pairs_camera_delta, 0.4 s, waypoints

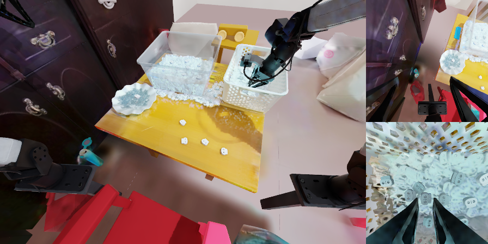R 293 -162 582, -29 47 83, 38 -74 55, 29. L -421 -242 323, 4 10 99, 100 3 -4, 98. Camera 424, -3 -59 -81

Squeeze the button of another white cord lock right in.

R: position x=-9 y=-27 z=-60 rotation rx=-2.5 ry=+5.5 rz=+6.1 grip=+1 | L: position x=+0 y=+0 z=+0
